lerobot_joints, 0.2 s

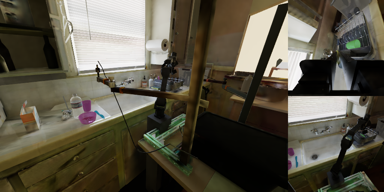R joints -63 116 122 -37 -18 49, 305 -488 485, 64 -59 -50, -66 -8 -75, 6. Camera -508 616 643, 70 -62 -35, -66 -75 1
{"j1.pos": -63.4, "j2.pos": 116.5, "j3.pos": 121.9, "j4.pos": -36.9, "j5.pos": -17.8, "j6.pos": 48.9, "grip.pos": 7}

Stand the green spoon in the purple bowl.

{"j1.pos": -54.6, "j2.pos": 109.7, "j3.pos": 113.5, "j4.pos": -36.7, "j5.pos": -18.4, "j6.pos": 57.8, "grip.pos": 1}
